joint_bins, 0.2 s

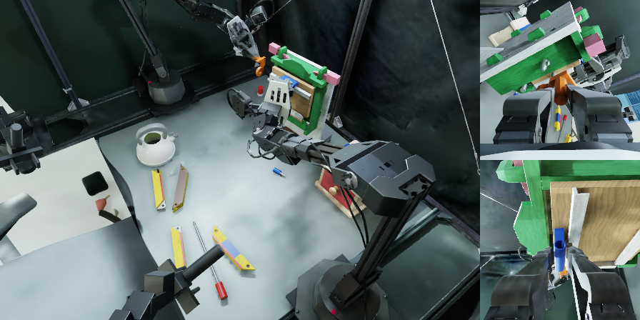R joints -1 2 29 -110 56 38, 182 -10 276, 79 62 -6, -5 -2 -100, 12. L joints 72 -15 46 -92 71 58, 213 180 260, -3 -99 -13, -48 -10 87, 12. Camera -311 -529 794, 35 55 -76, 84 -55 -1

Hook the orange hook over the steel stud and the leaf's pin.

128 128 129 128 128 128 0 126 131 125 127 127 129 0
